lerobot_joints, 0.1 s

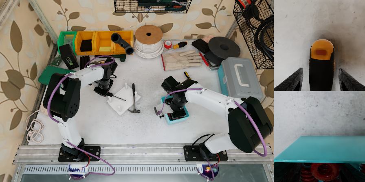R joints 35 86 52 -57 -7 -70, 181 -155 49, -8 10 -99, 97 25 -5, 45. L joints -22 111 74 -52 -14 -88, 339 217 25, 10 24 -97, 92 -40 -1, 46. Camera -114 -4 840, 49 3 -87, 0 -100 -4
{"right_j1.pos": 34.9, "right_j2.pos": 85.5, "right_j3.pos": 51.6, "right_j4.pos": -56.6, "right_j5.pos": -6.7, "right_j6.pos": -69.6, "right_grip.pos": 48, "left_j1.pos": -21.6, "left_j2.pos": 111.2, "left_j3.pos": 73.7, "left_j4.pos": -52.2, "left_j5.pos": -14.1, "left_j6.pos": -87.5, "left_grip.pos": 50}

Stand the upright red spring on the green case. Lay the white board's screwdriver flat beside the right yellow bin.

{"right_j1.pos": 34.7, "right_j2.pos": 85.4, "right_j3.pos": 51.0, "right_j4.pos": -54.3, "right_j5.pos": -6.7, "right_j6.pos": -69.8, "right_grip.pos": 48, "left_j1.pos": -21.3, "left_j2.pos": 111.4, "left_j3.pos": 72.5, "left_j4.pos": -51.0, "left_j5.pos": -13.9, "left_j6.pos": -86.1, "left_grip.pos": 50}
